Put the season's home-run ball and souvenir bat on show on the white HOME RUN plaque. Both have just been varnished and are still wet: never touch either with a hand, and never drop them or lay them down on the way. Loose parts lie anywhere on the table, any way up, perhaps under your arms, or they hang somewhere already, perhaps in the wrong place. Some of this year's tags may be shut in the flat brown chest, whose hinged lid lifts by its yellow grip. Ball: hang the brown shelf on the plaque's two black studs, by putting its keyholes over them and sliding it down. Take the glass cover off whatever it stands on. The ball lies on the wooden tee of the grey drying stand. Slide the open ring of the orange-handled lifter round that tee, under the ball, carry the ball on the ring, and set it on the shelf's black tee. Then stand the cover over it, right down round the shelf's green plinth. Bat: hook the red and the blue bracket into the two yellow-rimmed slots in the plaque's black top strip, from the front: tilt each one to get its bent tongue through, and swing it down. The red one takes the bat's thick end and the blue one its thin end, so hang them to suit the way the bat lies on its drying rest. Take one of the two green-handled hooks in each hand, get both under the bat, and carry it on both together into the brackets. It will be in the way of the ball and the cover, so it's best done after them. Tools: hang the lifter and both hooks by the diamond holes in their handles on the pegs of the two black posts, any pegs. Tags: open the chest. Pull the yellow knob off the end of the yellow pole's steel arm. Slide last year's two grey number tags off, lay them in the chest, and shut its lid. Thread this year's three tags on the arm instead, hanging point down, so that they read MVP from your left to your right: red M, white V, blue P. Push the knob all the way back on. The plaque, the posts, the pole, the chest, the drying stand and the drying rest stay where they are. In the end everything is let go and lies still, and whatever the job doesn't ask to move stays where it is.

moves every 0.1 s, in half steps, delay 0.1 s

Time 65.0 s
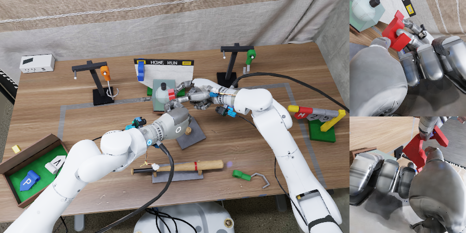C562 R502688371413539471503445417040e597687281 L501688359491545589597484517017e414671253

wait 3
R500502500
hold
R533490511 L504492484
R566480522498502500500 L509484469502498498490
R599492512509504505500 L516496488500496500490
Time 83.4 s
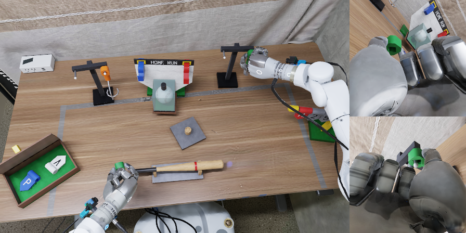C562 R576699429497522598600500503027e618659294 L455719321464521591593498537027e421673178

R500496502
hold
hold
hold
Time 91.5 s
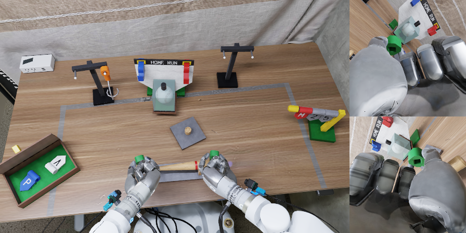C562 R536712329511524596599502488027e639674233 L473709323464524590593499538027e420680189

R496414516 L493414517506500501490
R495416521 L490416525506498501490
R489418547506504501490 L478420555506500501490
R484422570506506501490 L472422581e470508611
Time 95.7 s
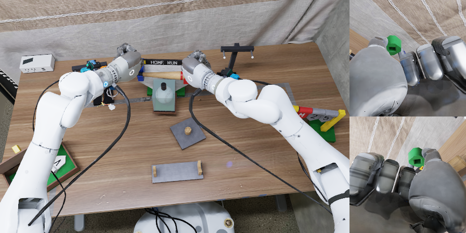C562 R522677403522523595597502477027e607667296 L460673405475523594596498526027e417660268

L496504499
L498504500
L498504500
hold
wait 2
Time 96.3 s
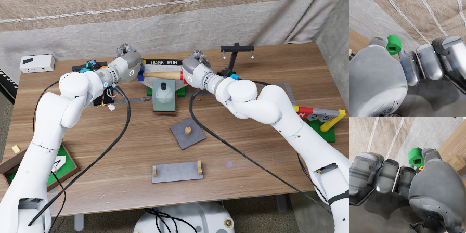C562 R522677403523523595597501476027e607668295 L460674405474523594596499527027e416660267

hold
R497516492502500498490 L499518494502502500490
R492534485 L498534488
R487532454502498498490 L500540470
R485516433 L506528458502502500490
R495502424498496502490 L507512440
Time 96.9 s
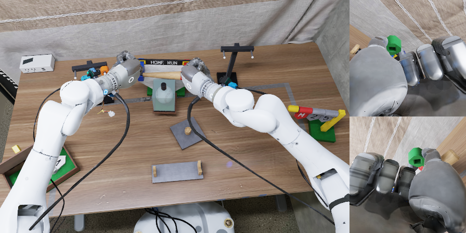C562 R521682396523521595597501476027e609671292 L459679400475522594597499526027e414663262

R508498428495496503490 L509508424
R535502451493494505490 L476518414501494504490
R549510467491492507490 L444530409503490508490
R586528506493490507490 L403554431501490508490e454480398
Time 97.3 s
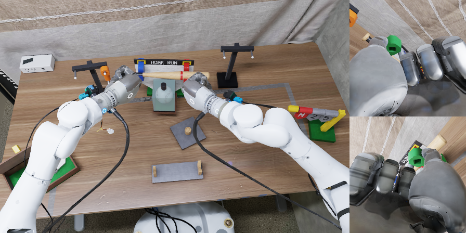C562 R525684385517527595598503481027e617671285 L455681385471519594596500530027e408664249

R606542534497486508490 L383568455499492506490e460472413
R628550565502490502490 L365572486498494502490
R626550577504492499490 L364566507
R621544582505492497490e527464492 L364552531495502495490
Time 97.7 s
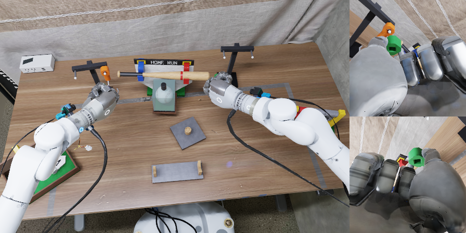C562 R545691395506526596600506492027e629665277 L432693382469518593595501532027e403662239

R623540583503492494490e513468508 L368538548495504493490
R623532583503492494490 L401512558499504494490
R623522583505494495490 L437494560501506494490
R595514572505496495490 L478486539503506496490
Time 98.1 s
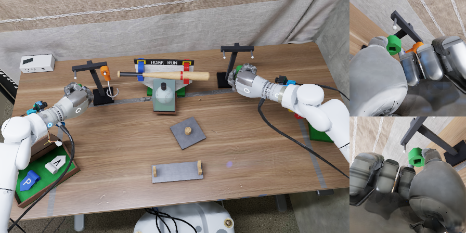C562 R569698411499523597600502500027e630661279 L412700390474522594596499527027e405662245

R562508561503494496490 L493484521
R521498533 L505488507
R510494516 L504496503e496490501
R497494504 L504496503e496490501
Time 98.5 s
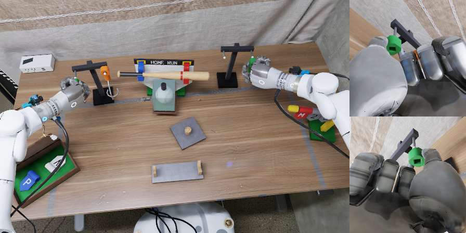C562 R577699418498522598600500503027e627660284 L411699392475522594596498526027e407661250

R498498502 L500496502
L500494502
hold
R496498499
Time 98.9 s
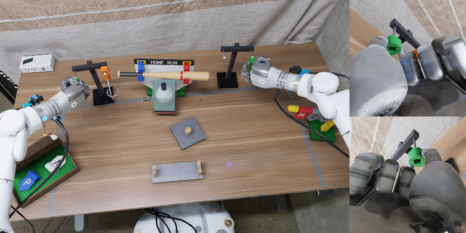C562 R577699418497522598600500503027e627660284 L411698392475521594596499526027e406661250

R498498500
hold
hold
hold
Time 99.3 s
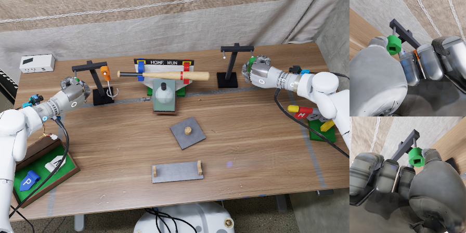C562 R577699418497522598600500503027e627660285 L411698392475521594596498526027e406660250

R497498508 L499500506498498498490
R496498514500502502490 L498500514
R499498518 L497500518
R503502519 L499502518
R503502521 L499500520
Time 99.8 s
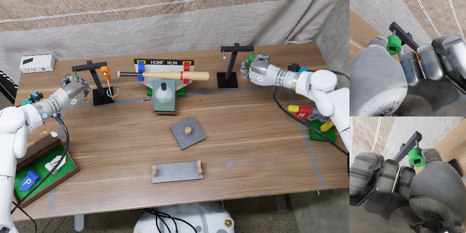C562 R576698421498522598600501502027e625660287 L410698395474522594596498527027e407660253

R501500520 L499500522
R501500520 L499498522
R501500518 L499500518e505486523
R502502514 L500500514e503484519
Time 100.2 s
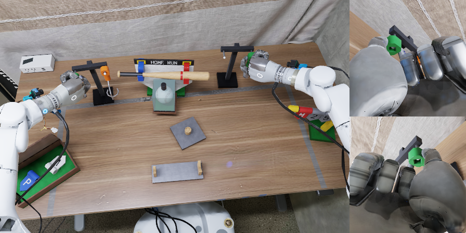C562 R576698425498522598600501502027e622660290 L410698399474522594596497527027e409660257

R502504514 L496502514
R502506514 L494504513
R502506514 L500504514
R503502508 L501504510
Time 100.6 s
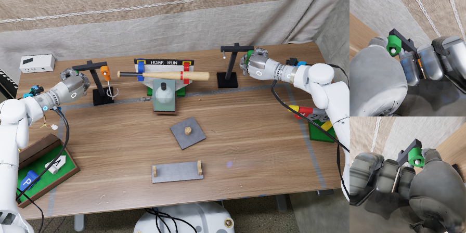C562 R576699428498522598600501502027e619659292 L409699401474522594596498527027e410658260

R502502502 L503502505
hold
hold
hold
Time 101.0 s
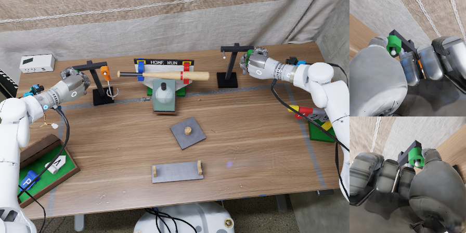C562 R576699428498522598600502502027e619659293 L409699402474522594596498527027e411658261

R502502500500500498526 L502502500498500500526
R502502500500500498526 L502502500498500500526
R500502500500500500522 L502500500500502500519
R498500500500500500505 L502502498
R499494465500498498500 L511498465498502500500
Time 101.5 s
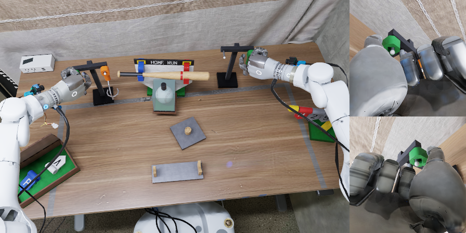C562 R576699428498522598600501502045e621659291 L410699402475522594596498527046e409658258

R500488431 L520492432498502502500
R502490415498510512500 L522506402503490490510
R498494413498520526500 L522526390509474479510e452496358
R501506421499530536500e556516405 L521552382511458465506e467502352
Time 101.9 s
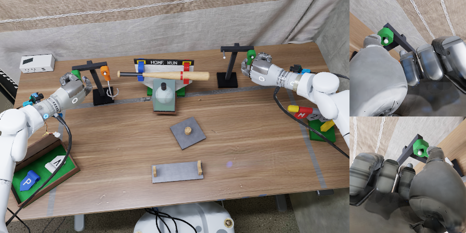C562 R576695415504522598599511494046e630661279 L413694389467519592592486536054e404659243

R509512435500538542500e541520413 L519566382513448455500
R510520443497534536500 L513570383508442447500
R510526447495528532500 L509572382500440441500
R525526439496536542500 L500568389494442441500
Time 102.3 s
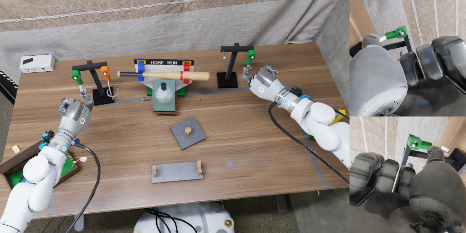C562 R579697404521526594588536470046e637666263 L413702369439529574560455566055e402662221

R537534425497548552500 L495562394491444436500e526546429
R552550408493554560500 L484562399485446435500e528542435
R561552402491556565500 L476560404483446433500
R581546405490556567500 L465558410483448433500
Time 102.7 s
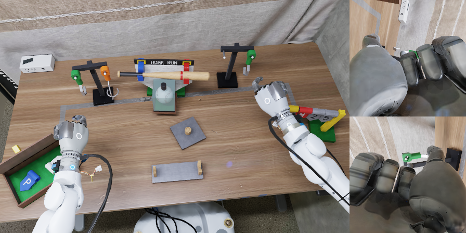C562 R590703389541542581550564442046e636675247 L409714349437564544505447585055e406668209

R588540408492556568500 L460558413483450433500
R592530420493550560500 L447558420483450435500
R585524431494544554500 L438558424481448435500
R552508463498526530500 L424558438483446435500
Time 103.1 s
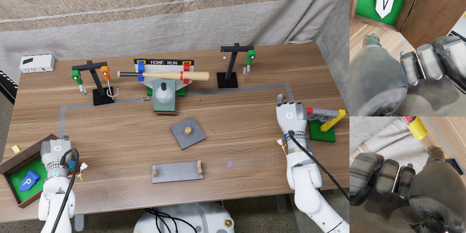C562 R607710374543564563496571430046e631684232 L401728333466593514453470583055e410674203

R518500486501508510500 L412554451483444437500
L415544470486446445500
L423530487488452454500
L454512499496472475500
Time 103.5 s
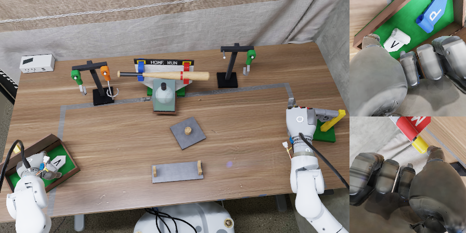C562 R609710372543566561491571430046e629686228 L388740324505600495422507562055e413678204

L475494506501490494500
L495494505
L496498501
hold
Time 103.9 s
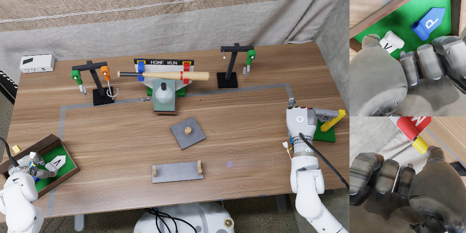C562 R609710372543566562491571430046e629686228 L385739324507600496420508559055e413679208

hold
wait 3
R508516513 L495522507
R518532527498502500500 L490544515
R522538529 L492550515
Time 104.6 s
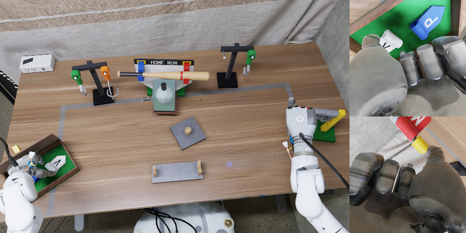C562 R611712374543567561490571430046e628687229 L383743326507600496419508559055e414680209

R514530526 L496542514
R509522520 L496530512
R510518516 L499526510
R505510511500498500460 L499514506500502500460
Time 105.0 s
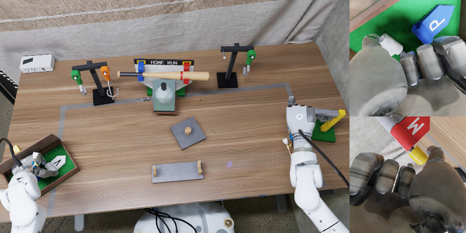C562 R613717378543567561490570430046e627688232 L382749328507600496419508559055e415682212

R501506504500498500460 L502506502500502500460
R502502502500500500477 L502502500500500500461
R502500500500500500483 L500502500500500500461
R502500500500500498483 L500502500500500500461
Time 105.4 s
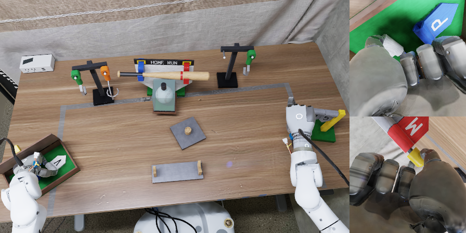C562 R613717379542567561490570430021e627688233 L382750328507600496420508559043e415682212

R502500500500500498483
hold
hold
hold
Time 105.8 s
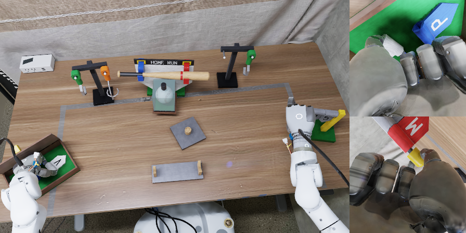C562 R613717379542567561491571430021e626689233 L382750328507600496420508559043e415682212

R483500504 L505478497
R467500505 L509454491
R450494509 L519430482
R442490510504496503490 L524422475
R442500498482496497490 L535426471502506502490
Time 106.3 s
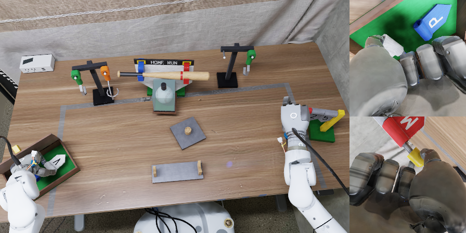C562 R606717380543566562491571430021e625689236 L386739325508600496420509559043e414680208

R442516483461496490490 L541430470504510503490
R438538467443480490490 L542450478504516501490
R440566453432468494490 L542468490504520501490
R464584444427460502490 L565478511506528501490
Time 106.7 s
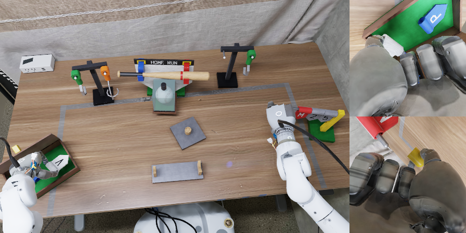C562 R595729372541584535504537407021e630684243 L394729322507600498426507567043e413677203

R475588448428456508490 L590478531508534501490
R496578469453470505490 L611484546508536501490
R502570488477484503490 L621490556506536503490
R491560491489492505490 L626496565504538503490e481492562
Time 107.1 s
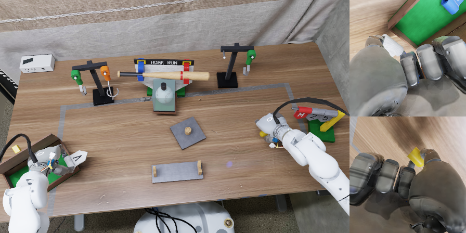C562 R591746365531594512524504403021e635676250 L414727329507600500443504582043e412677205

R491546491495496503490 L623498570502538502490e483494574
R494518499 L615508569499538504490
R494508499 L615514571499538504490
R494502499 L613526569499544506490
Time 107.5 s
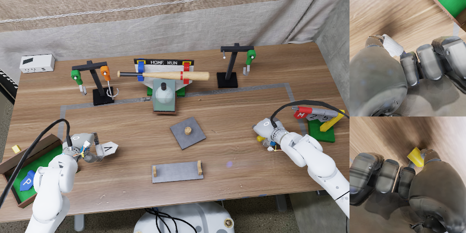C562 R591751364530595510526502403021e634677251 L437731341505600498466504594043e411677220

R494502497 L612532567499548506490
R496502497 L607546560497556508490
R496502497 L603552555497564510490
R496502497 L567556538499546506490
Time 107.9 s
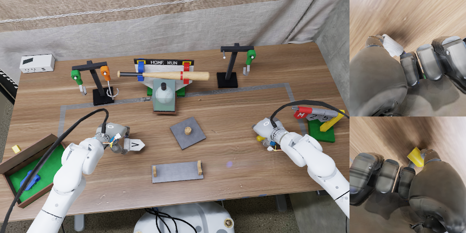C562 R591751364530595510526502403021e634677251 L459741351498600494505506600043e414679236

L535556525501524504490
L511548510500508502490
L508536501
L502514502
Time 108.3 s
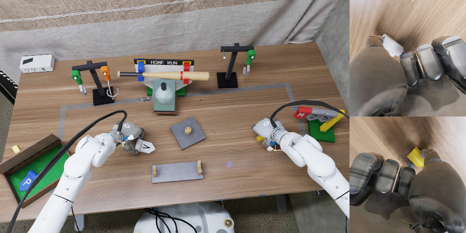C562 R590751364530595510526502403021e634677251 L464751354497600494516506599043e418680244

L500504502
hold
hold
R498500498498500500523 L498502500500500502524
R500500500498500500523 L498502500500500502524
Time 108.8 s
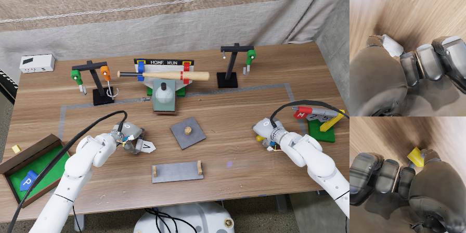C562 R590751364530595510526502403021e634677251 L464751354497600495516506599043e418681244

R500500500500500500519 L500502498500500500519
R503496505502502498505
R503496505
R500496502
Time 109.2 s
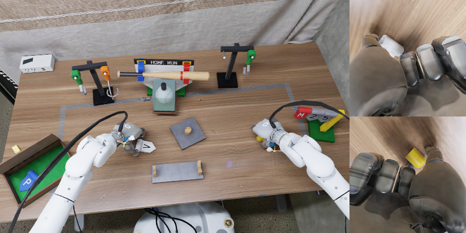C562 R590752363530595510526502403037e634677251 L464751354496600494516506599060e418681244

R500496502
R499496504 L500498502
R499496504 L500498502502502500500
R492462499500498500500 L502464502
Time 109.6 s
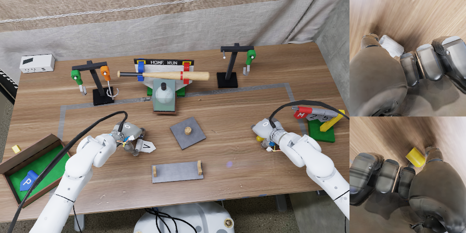C562 R590751364530595510525502403037e635676251 L464751354497600495516505599060e417680244

R485430494 L502430500
R490394501519504497500 L475410494505486497496
R496382501533514493500 L447408488509472495500
R520392499549528483500 L404436464509454493500
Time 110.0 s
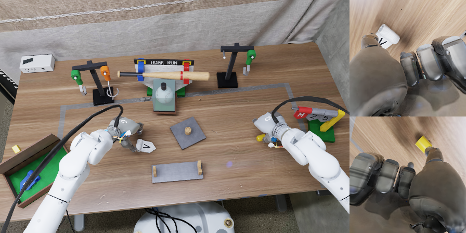C562 R589733364534592519521512403037e636676248 L460735354499600497506503600059e414678238

R542402504561538472500 L385460445510444489500
R537442497548534479500 L369486428507444491500
R521480493530524486500 L372500421507450493500
R542492506531528482500 L370510421507456495500e490472385
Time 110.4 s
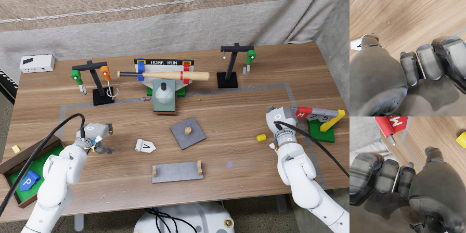C562 R599717366556573539504545411037e632682241 L436728344506600507469495595058e409675218

R558492517537534479500 L370518421505460497500e499476395
R565498524543538480500 L368526422502462500500
R570496532549538481500 L369528425504462501500
R541506522530522490500 L369532428504464501500
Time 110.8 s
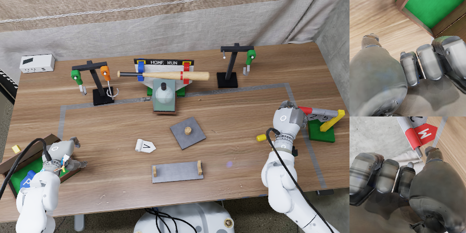C562 R612711372576548543493572431037e621692241 L410730332504599514445491583058e410672200

R513514508507508497500 L366536432504464503500
L364538438503464505500
L365538444501466504500
L380534452502468502500
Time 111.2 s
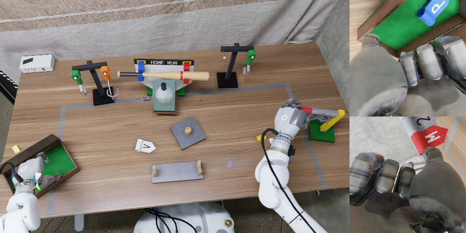C562 R614712373578546542491575434037e615696243 L384736320499599517427487568058e414674191

L392526462502472502500
L440516479502484502500
L477504495
L499498504
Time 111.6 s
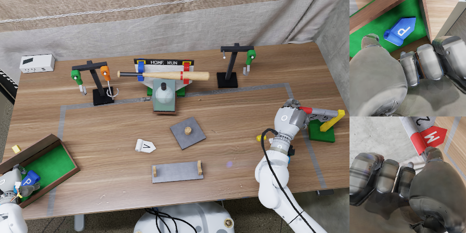C562 R614713373578546542491574434037e615696243 L371740315495598517420486558058e416675190

L501498504
hold
hold
hold
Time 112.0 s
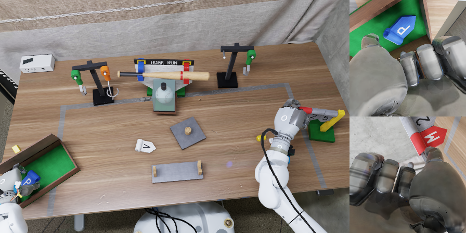C562 R614713373578546542491574434037e615696243 L371740316495598517420486558058e416676191

hold
R517510510 L493520509
R534520519496500501500 L483540518
R540520520 L483548520
R536510519 L487538520
R526510516 L493528517
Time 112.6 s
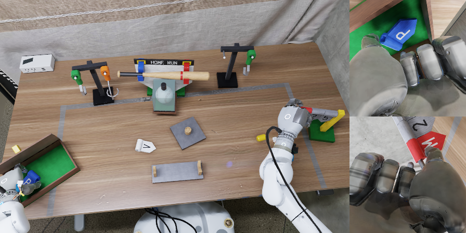C562 R619717376578548541491573432037e616695244 L368748319495598517419486557058e416678194

R523508511 L494522513
R515502508500502500461 L497510508498502500460
R508498503500500500461 L499502504498502500460
R504500501500500500483 L500498502500502500462
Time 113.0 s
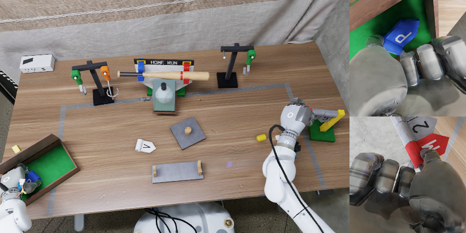C562 R622718378578548541491573432021e616695245 L367750320495598517420486558041e416679197

R502500498500500500483 L502502500500500500462
R502500498500500500483 L500502500500500500462
hold
hold
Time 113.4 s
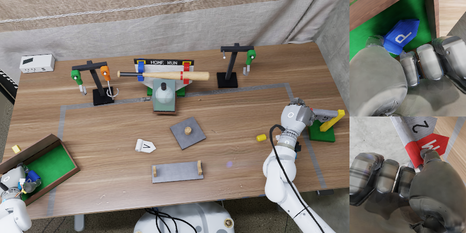C562 R622718378578548541491573432021e615695246 L367750320495598517420486558041e416678197

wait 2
R473500504 L505476497
R446500508 L509452493
R423502513 L519430481
R421502513 L527426470
R419500513499498504490 L537430465502504500490
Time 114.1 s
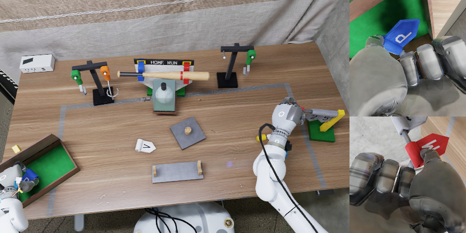C562 R611718379578547541491573432021e609698248 L370738318495598517420486558041e415675192

R417496512 L541436466502508500490
R419504513498496530490 L544458476502514500490
R421516513492492555490 L544476492504518501490
R442504510495490552490 L570486518506524501490
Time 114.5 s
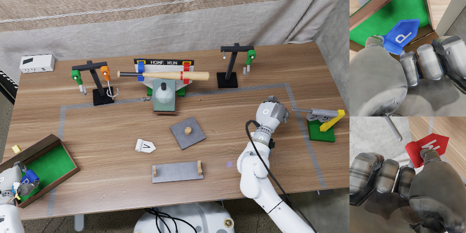C562 R595722381565564540478566429021e603700251 L379729315496598520426484565041e416672185

R462490511499492538490 L596486538506528501490
R470502510497492546490 L619492558504532499490
R466506513496490558490 L626500567504530501490
R469510518496490570490 L625508573502530500490
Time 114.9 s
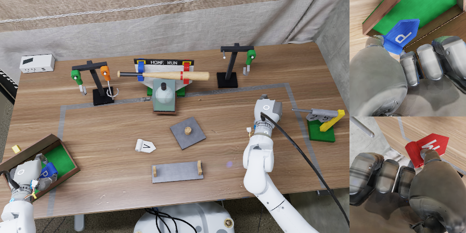C562 R587724383535584540461552424021e603700249 L399728324500597524439481577041e415672188

R475516523497488578490 L625516573500530500490
R486530524498490581490 L617526571498532502490
R495540523498492581490 L613536571495536503490
R497558522496492580490 L606552564493542505490
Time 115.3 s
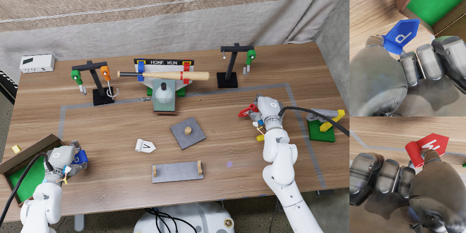C562 R577730387477590538448522418021e603701246 L422734337505598521458483589041e411674201

R497566522495492578490 L601560559493546505490
R504570515497496552490 L565566538495534503490
R504566513500498528490 L535564525498518502490
R497548508500498512490 L512552512500506502490
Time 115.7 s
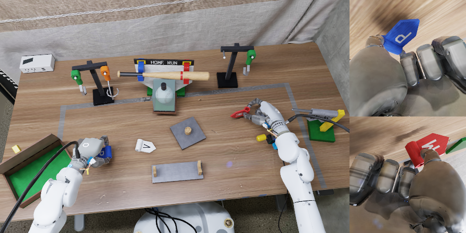C562 R575743390442574534448499414021e601702247 L436747344507598516480485597041e410676213

R497536504 L510538503
R497514504 L504518501
R493504503 L502508500e497496506
R494502501 Le495494505
